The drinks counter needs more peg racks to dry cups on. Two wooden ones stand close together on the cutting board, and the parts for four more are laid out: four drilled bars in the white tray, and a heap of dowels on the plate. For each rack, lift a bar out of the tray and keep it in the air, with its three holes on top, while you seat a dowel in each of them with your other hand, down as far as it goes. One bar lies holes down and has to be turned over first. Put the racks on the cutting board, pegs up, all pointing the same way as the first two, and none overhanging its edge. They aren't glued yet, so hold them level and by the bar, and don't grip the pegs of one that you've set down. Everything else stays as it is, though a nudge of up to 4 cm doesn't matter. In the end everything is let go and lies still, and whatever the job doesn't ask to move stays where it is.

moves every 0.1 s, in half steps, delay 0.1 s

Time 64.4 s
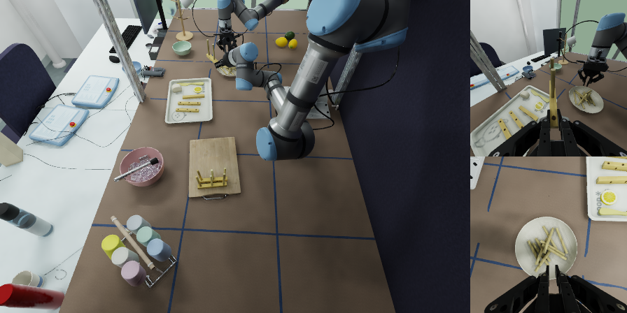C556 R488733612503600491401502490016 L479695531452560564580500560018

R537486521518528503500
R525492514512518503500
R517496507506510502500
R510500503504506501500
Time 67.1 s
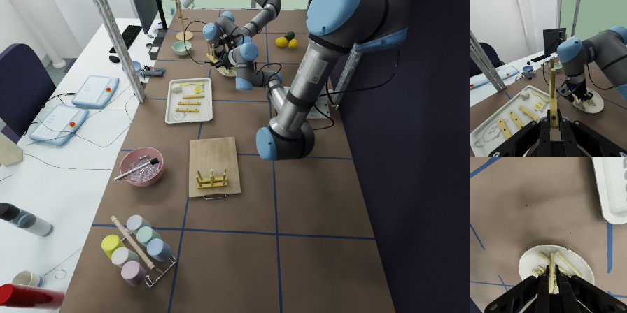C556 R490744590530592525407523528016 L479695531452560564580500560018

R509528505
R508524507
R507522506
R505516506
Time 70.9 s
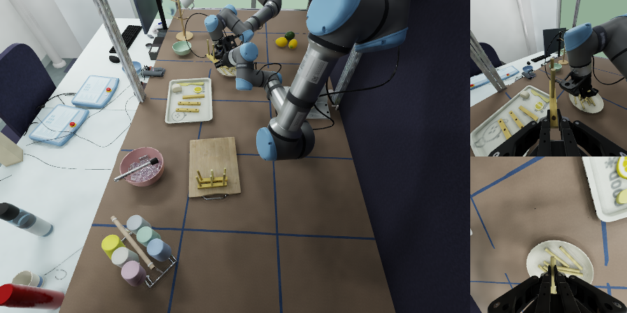C556 R492734589528595516407522529008 L479695531452560564580500560018

R494378434422526531492
R495382432418526532492
R496382430417526534492
R497382430415526533492
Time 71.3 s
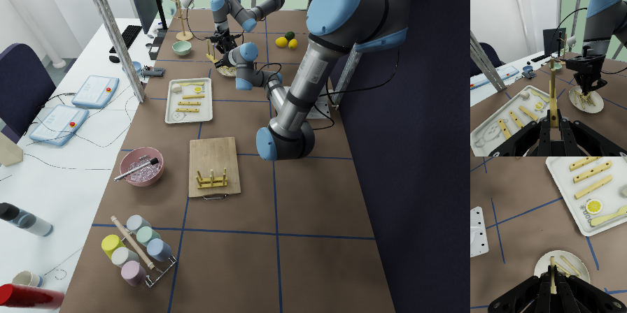C556 R490721581515597483407520532008 L479695531452560564580500560018

R499382431415526533492
R499382431415526533492
R499382433413526533492
R498386435413528533492
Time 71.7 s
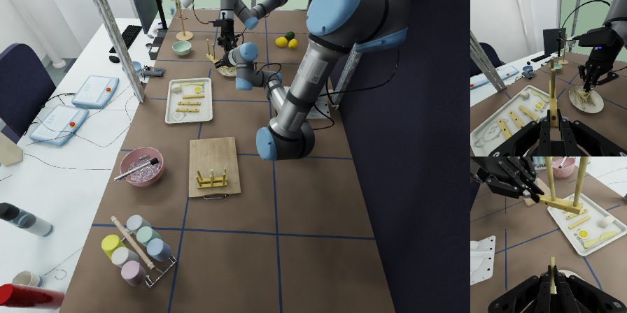C556 R489707572497586450408518536008 L479695531452560564580500560018

R501386434413528533492
R501386434413528533492
R500384435413528533492
R498384435413526533492
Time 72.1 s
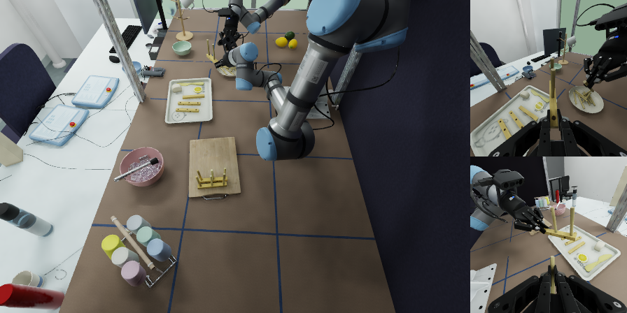C556 R489694564479562424410518540008 L479695531452560564580500560018

R498384437413526533492
R494384434413526533492
R492384429413528533492
R479402415425524528492
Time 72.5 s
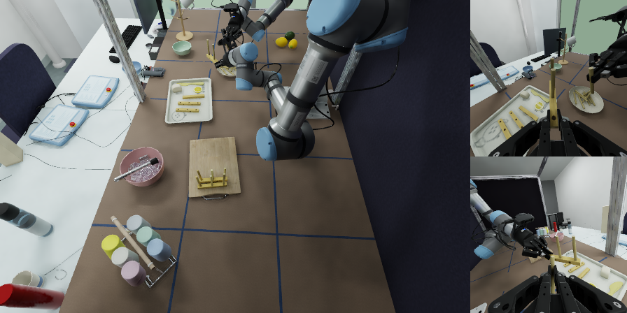C556 R488681556463528411412520543008 L479695531452560564580500560018

R469420401437520523492
R462448403456514514492
R457470406472508509492
R466486425486504504492
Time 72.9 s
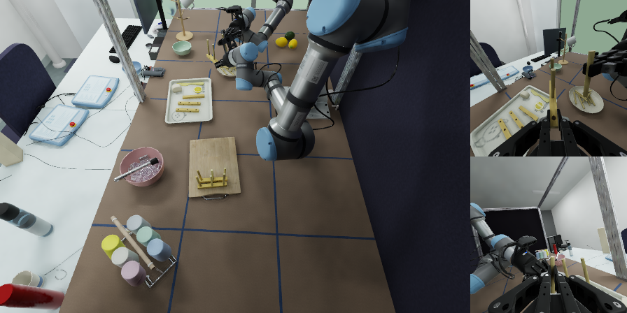C556 R485671545454499411414523545008 L479695531452560564580500560018

R473494444493502502492
R482496463
R490498478
R493498488
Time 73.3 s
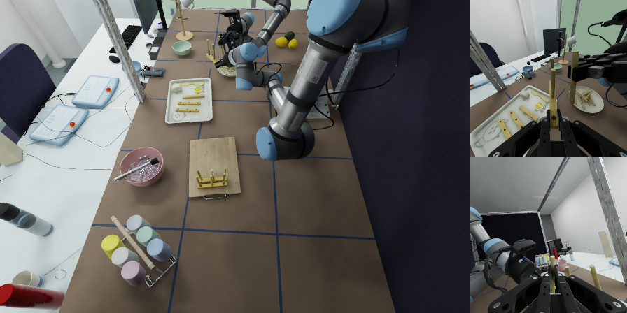C556 R482670538453495412414524545008 L479695531452560564580500560018

R498498493
R499498496
hold
hold
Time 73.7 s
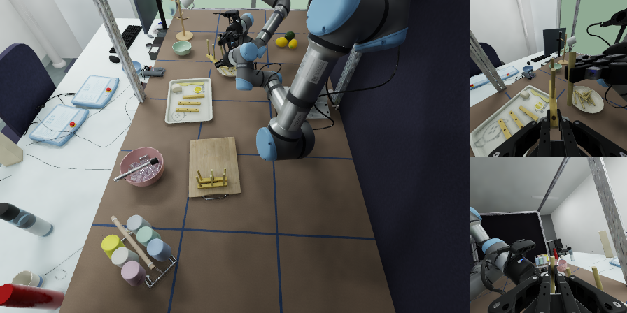C556 R481670536452494412414524545008 L479695531452560564580500560018

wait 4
R495502496
R490502493
R481504486
R477506481
R470510475
R466514467
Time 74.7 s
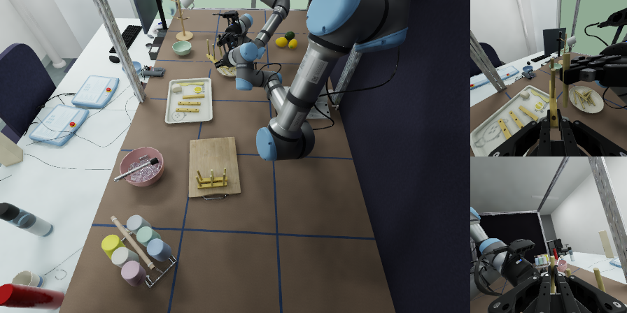C556 R479670535452494412414524545008 L479695531452560564580500560018

R477524470
R488532476
R499534483
R506536487
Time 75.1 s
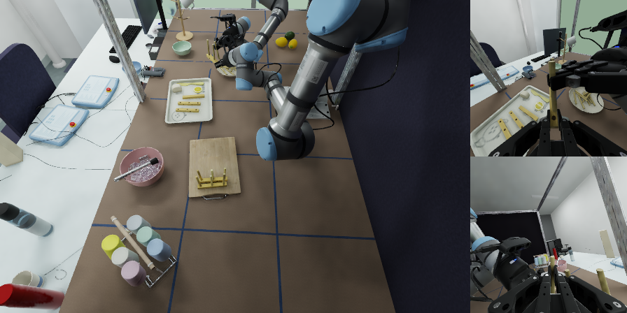C556 R476673531452494412414524545008 L479695531452560564580500560018

R507528490
R506522493
R504518495
R502514499
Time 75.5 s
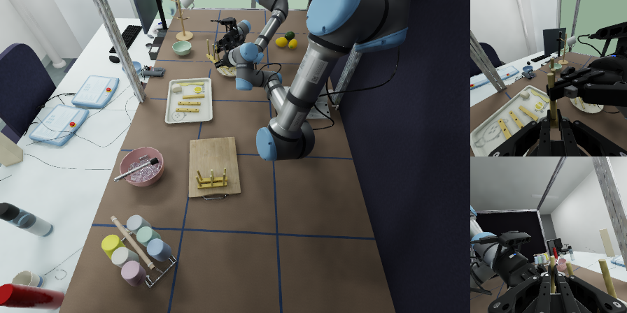C556 R477676530452494412414524545008 L479695531452560564580500560018

R500512500
R500508500
R499506502
R499504502
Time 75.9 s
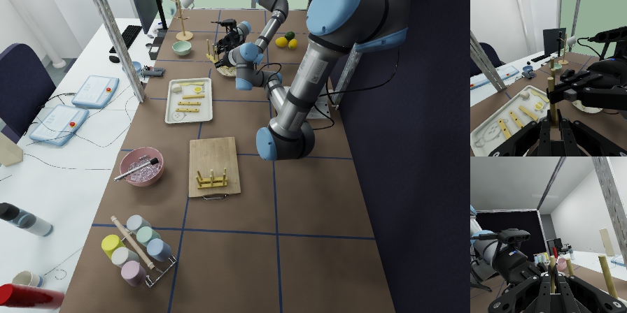C556 R477678530452494412414524545008 L479695531452560564580500560018

R497504503
R497502503
R497502503
R497502503
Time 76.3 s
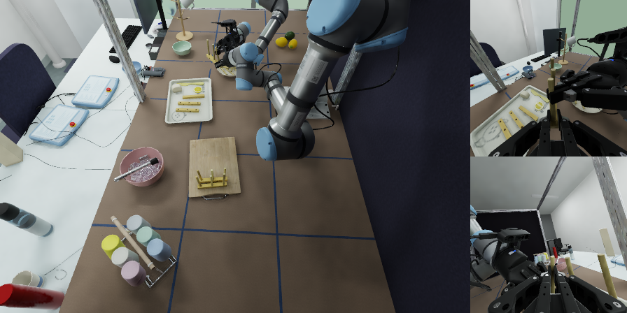C556 R477678530452494412414524545008 L479695531452560564580500560018

R497502503
R497504503
R497502503
R497502503
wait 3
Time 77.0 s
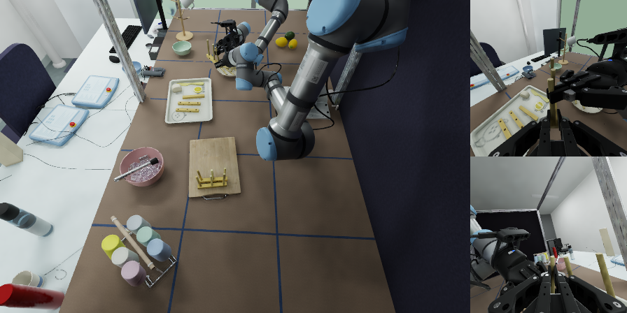C556 R477679530453494412414524545008 L479695531452560564580500560018

hold
R502500499501500504492
R505500497504500507492
R508500494509500513492
R509500492514500517492
R512502489515500519492
R512502489517500520492
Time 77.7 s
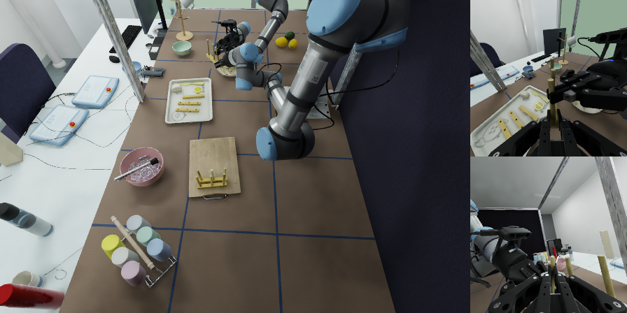C556 R477679530453495412413519546008 L478695531452560564580500560018

R514504489517500520492
R514506489517500520492
R511508491516500517492
R511508491514500515492
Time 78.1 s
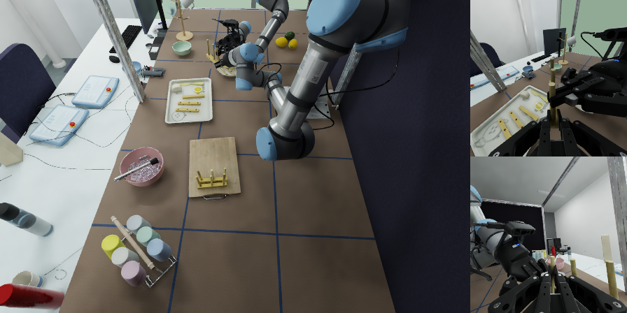C556 R478679529453497412412508547008 L478695531452560564580500560018

R508508494511500512492
R507508496508500507492
R505506497505500504492
R505506497
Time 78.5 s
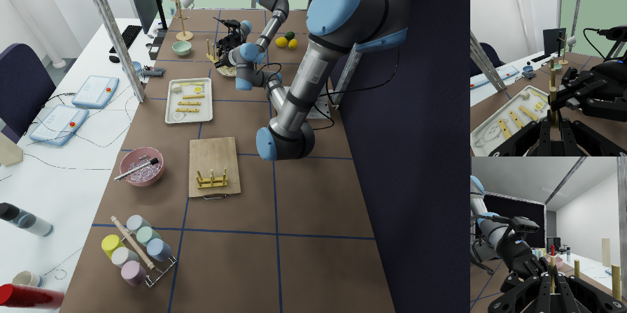C556 R479679528453499412412501547008 L479695531452560564580500560018

R502506499
R502506499
R502504499
R502504499
R502504499
R502504499
R502504499500500500514
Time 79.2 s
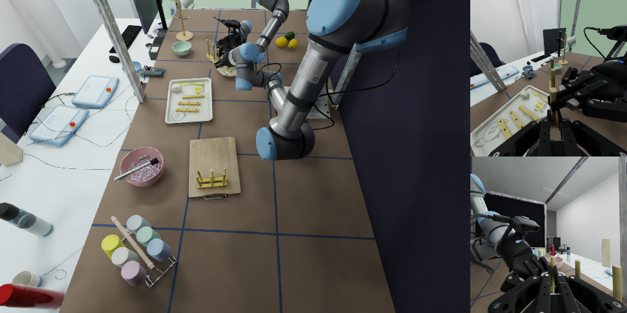C556 R479680528453499412412500547008 L479695531452560564580500560018

R502504499500500500508
R502504499500500500508
R502504499500500500508
R502502499
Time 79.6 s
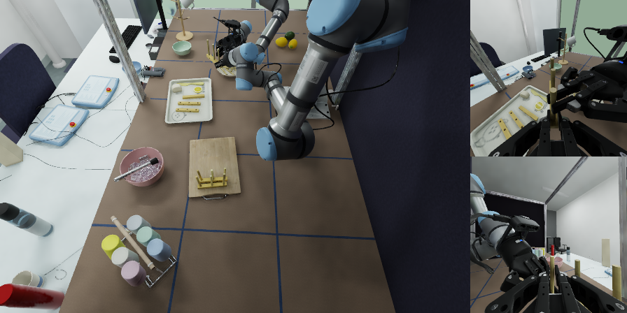C556 R479680528453499412412500547016 L479695531452560564580500560018

hold
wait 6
R504500507
R508500515
R518500537
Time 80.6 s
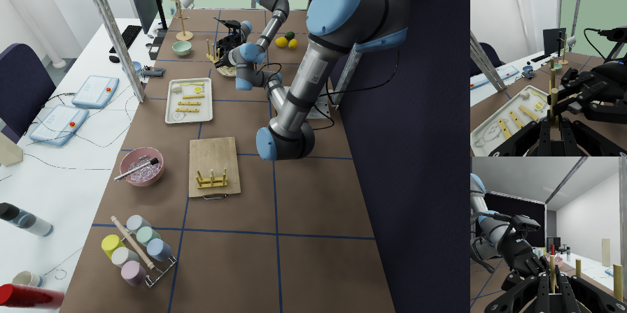C556 R480680528453499412412500547016 L479695531452560564580500560018

R530500555
R538512584510496501500
R541524608521490500500
R534546625542480500500 L499504496
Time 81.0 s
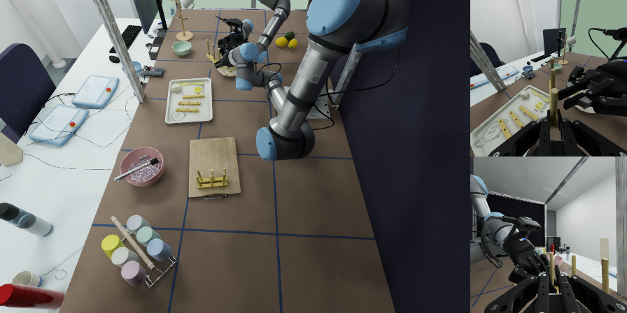C556 R483681534454500411411500546016 L479695531452560564580500560018

R523564634560474501500 L501508490
R514578637573468501500 L500512477500496500490
R509586640581464501500 L502518463500492500490
R505590641584462499500 L503526447500488500490
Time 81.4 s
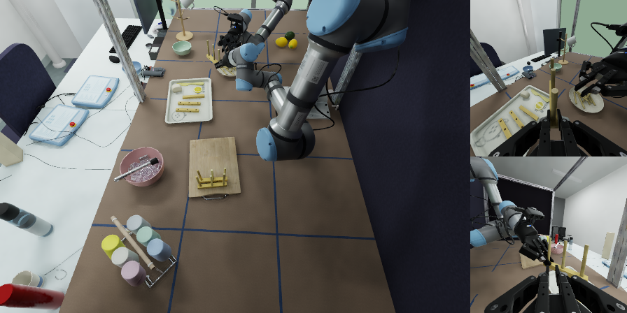C556 R486688549462520409407490536016 L478695530452560564580500560018

R504592643586460498500 L505534433500486500490
R503592645586460498500 L506542414500482500490
R503592645586460498500 L506546400500478500490
R503590645586460498500 L508550381500474500490
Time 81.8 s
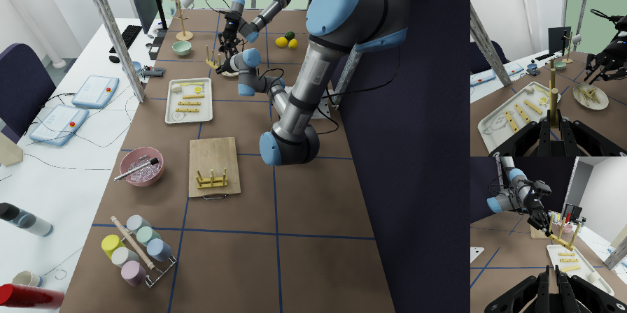C556 R486699565477552418403480515016 L479699523448560561576500564018

R503588645586458498500 L508550367500472500490
R503588645586458498500 L510550346500468500490
R503588645586458498500 L510550332500464500490
R505588645586458498500 L511550320500462500490
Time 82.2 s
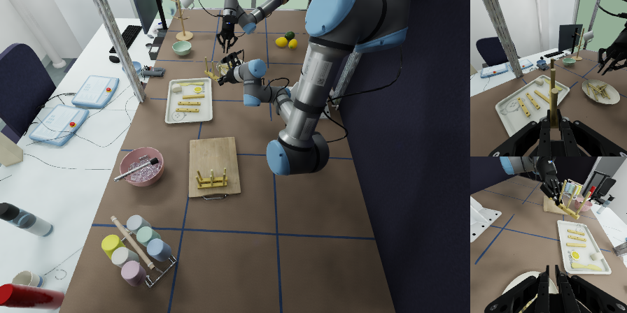C556 R486711582489579439403479491016 L480705507442560555568500573018

R505588647587460496500 L511550312500460500490
R505582639580462496500 L511550307500458500490
R505576631576464497500 L510550303500458500490
R505562610565468498500 L510548303500458500490
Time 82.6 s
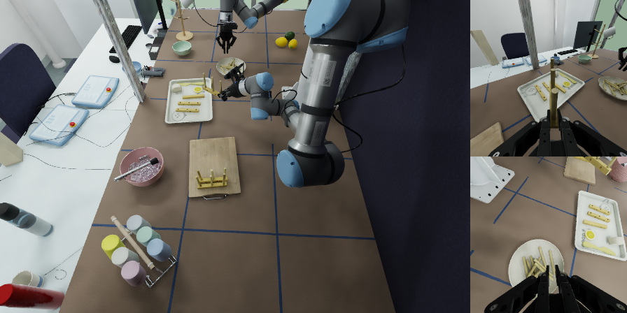C556 R486722599497595470406487469016 L481711485433560544555500583018

R504552593557472498500 L508548302500458500490
R504538570542480498500 L508548302500456500490
R502528551532486499500 L508548302500456500490
R501518532519490499500 L506550302500456500490
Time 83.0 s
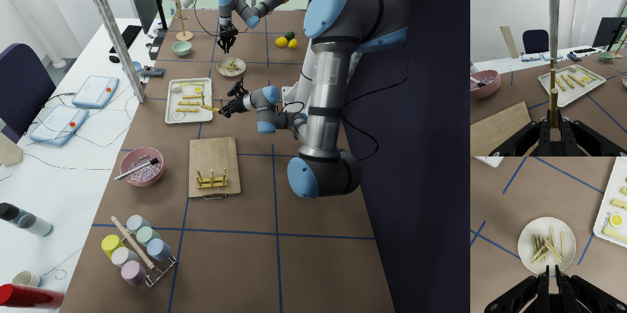C556 R486729611500600493410497456016 L482718462427560531540500592018

R501510517511494499500 L506550302500458500490
R500504508506496500500 L505550306500458500490
L504550307500460500490
L503552318499462502490
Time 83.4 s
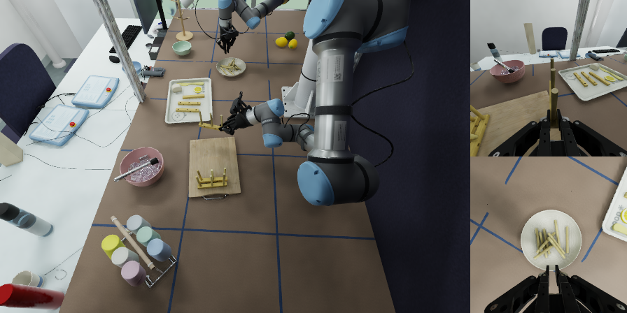C556 R486731614500600500412500453016 L482723438422560518522500597018

L503552328499464502490
L502552344499466502490
L502554357500470500490
L501554375500472500490
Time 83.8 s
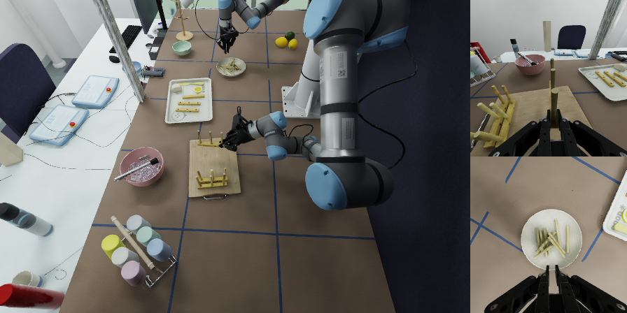C556 R486731614500600501412500453016 L482729418420560506507500600018

L501554390498476499490
L502554407498480499490
L502552421498484499490
L501556440498488499490
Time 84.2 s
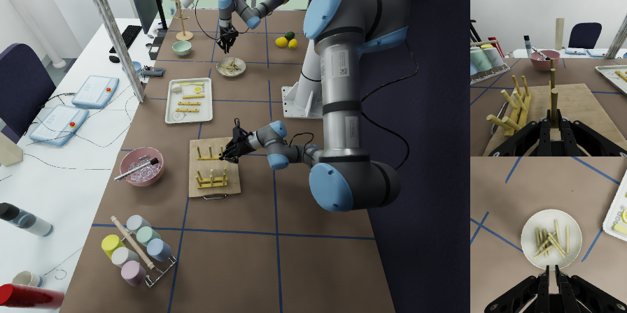C556 R486730614500600500412500453016 L483736405420560498497499600018

L501560454500492500490
L500560471
L500558485
L500548492
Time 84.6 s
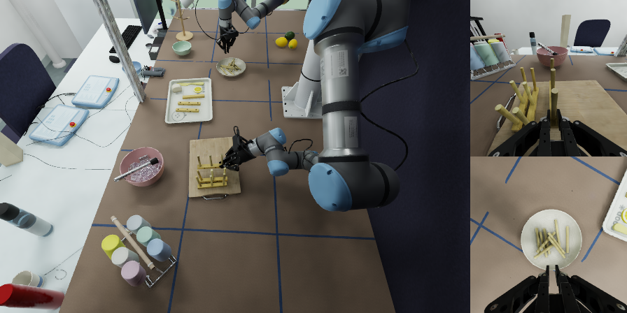C556 R486730614500600500412500453016 L483743399420560494493500600018

L501538496
L501528498
L501522498
L501516498
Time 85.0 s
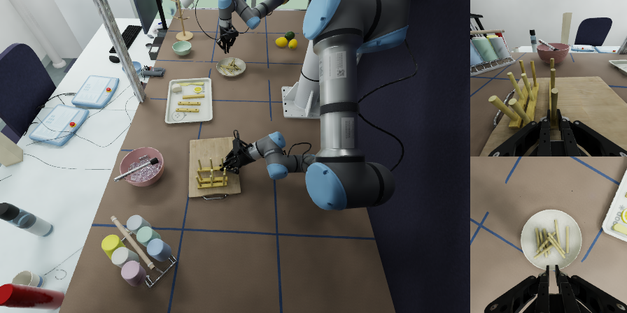C556 R486730614500600500412500453016 L483747398420560494493499600018

L501510498
L501506498
hold
hold
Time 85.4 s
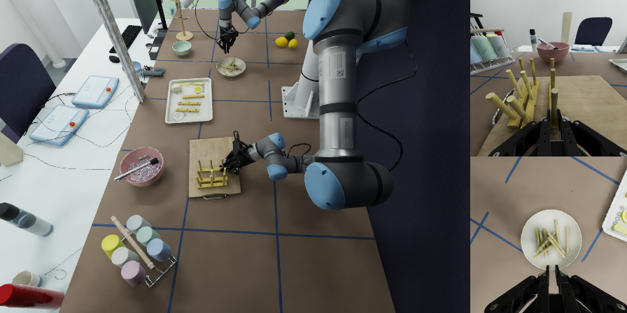C556 R486730614500600500412500453016 L483749398420560494493499600018

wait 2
L501504498
L501506498
L501506498
L501506498
L501504498
L502504499
L502504499
L502504499
L502504499
L502504499
L502504499498500499514
L502504499498500499514
L502504499498500499514
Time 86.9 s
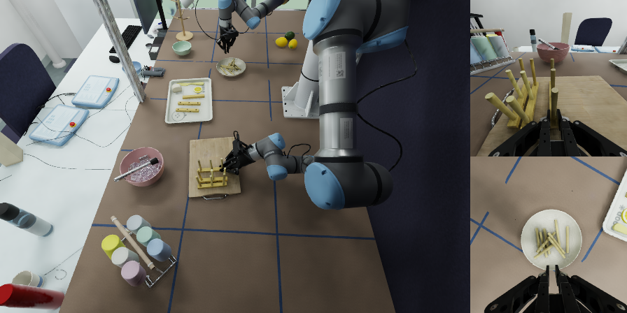C556 R486730614500600500412500453016 L482749398420559494493499600018

L502504499499500498514
L502504499499500498514
hold
hold
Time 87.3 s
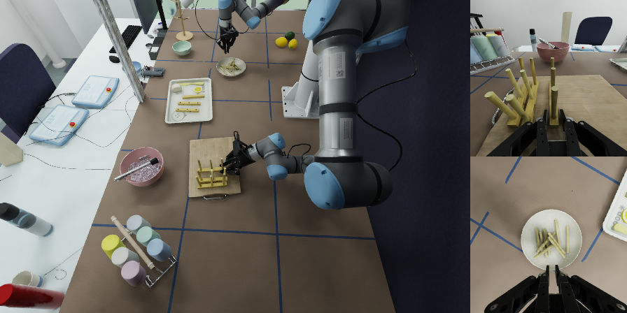C556 R486730614500600500412500453016 L483749398420560494493500600032

hold
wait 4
L504496499
L509492498
L527480502
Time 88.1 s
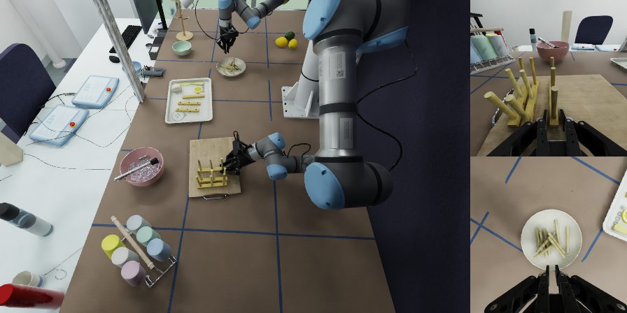C556 R486730614500600500412500453016 L483749398420560494493500600032

L543470502
L553452526
L559436547
L544428592
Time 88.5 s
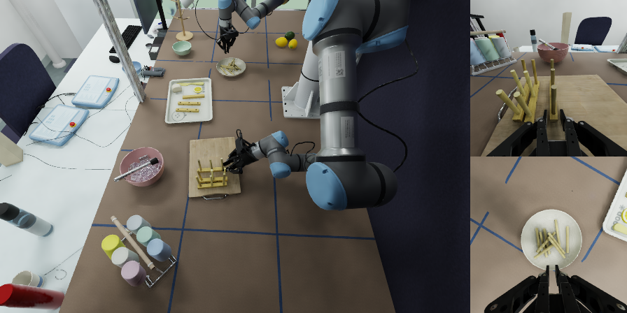C556 R486730614500600500412500453016 L487746399420560494492500600032

L526424631
R499506489498500501500 L499434660
R498512479 L478444681501502498500
R495524459496500507500 L456464691501504496500
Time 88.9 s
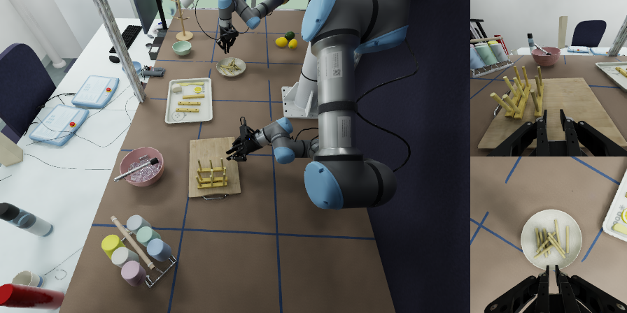C556 R486731614500600500412500453016 L490737412420560494492500600032

R493534440495500509500 L439480693501506496500
R489546416492500512500 L427492693502508494500
R486556398492500514500 L420502693500508494500
R485558395492500514500 L415506692500508494500
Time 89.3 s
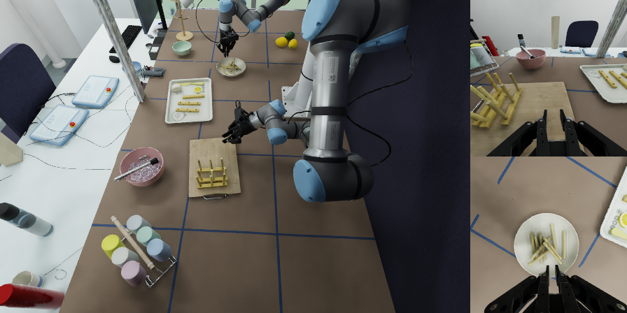C556 R485734608497600498412496453016 L484734436421562496495500600032

R486558398492500514500 L415508692500508494500
R490552422493500510500 L413508691500508494500
R492548441496500507500 L413508691500508492500
R494542463 L412508693500508492500
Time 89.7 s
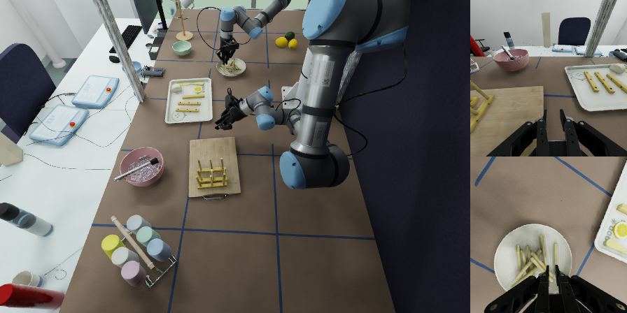C556 R484741596491599495412490453016 L474735459423564498498500600032

R496538478 L412510693500508492500
R496536486 L418508680500508494500
R496534491 L423508669500508494500
R498532493 L435506643499506496500
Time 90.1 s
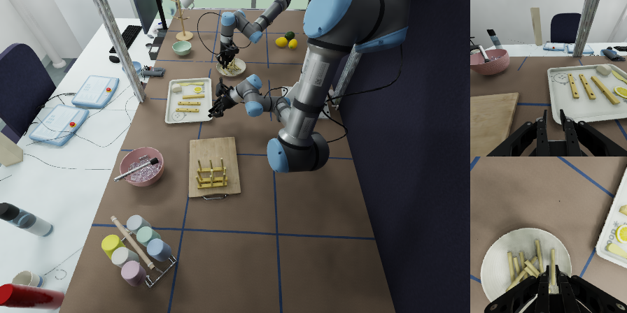C556 R483746593490599495412488453016 L464737481425566501501500600032

R498530493 L445506624499506496500
R499524496 L458504594
R499520496 L469502570
R499514496 L481502544
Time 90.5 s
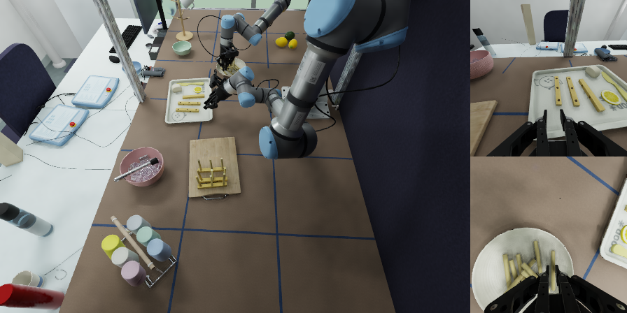C556 R482750593490599495412488453016 L457738497427568503504500600032

R499510496 L488502526
R501506496 L494500515
R501504496 L496500507
R501502496 L497500503
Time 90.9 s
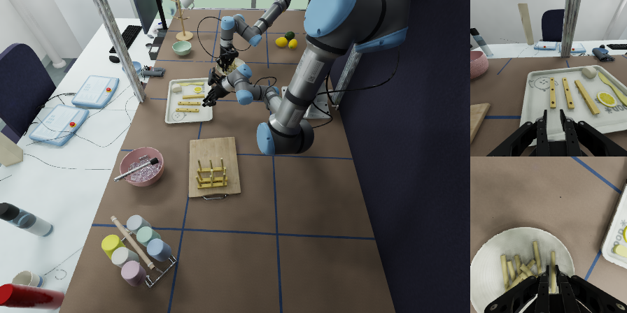C556 R482751593490599495412488453016 L455738501427568503504500600032

hold
hold
hold
hold
hold
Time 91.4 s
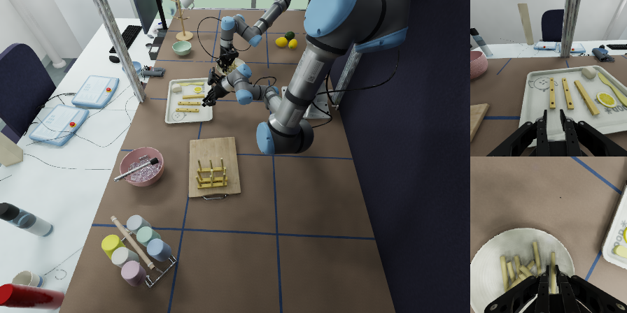C556 R482751592490599494412488453016 L455738501427568503504500600032

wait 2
L492508500
L483516501
L468530501
L458540502
L449548502
L446552501
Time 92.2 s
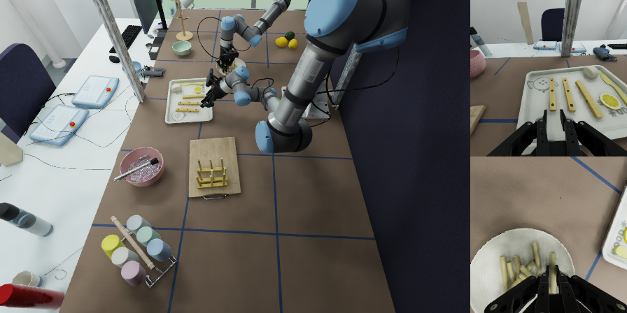C556 R482751592490599494412488453016 L452741501427568503504500600032

L449548502
L456542502
L462534501
L468530501
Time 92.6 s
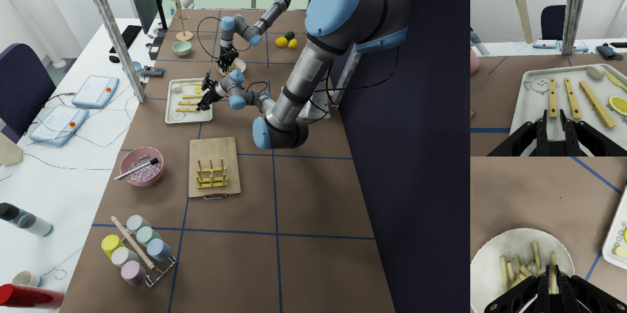C556 R482751592490599494412488453016 L446747501427568503504500600032

R500504500 L473524500
R498508499 L477522501
R498508499 L481518501
R498508499 L485516502
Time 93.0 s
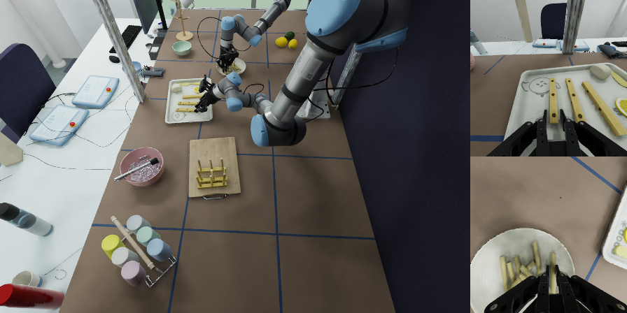C556 R482751592490599494412488453016 L442750501427568503504500600032

R499504498 L489510501
L493506502
L496504501
hold
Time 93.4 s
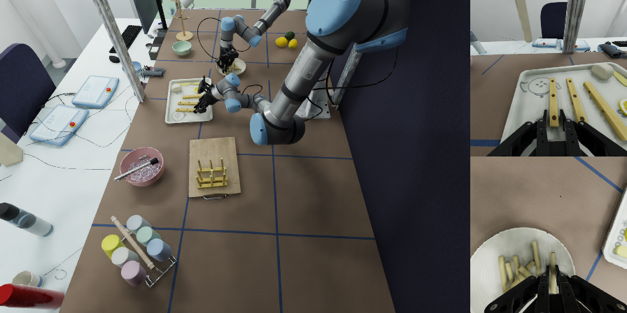C556 R482752592490599494412488453016 L441751502427568503504500600032

hold
hold
hold
R502500501499500502484 L500500500500502500468
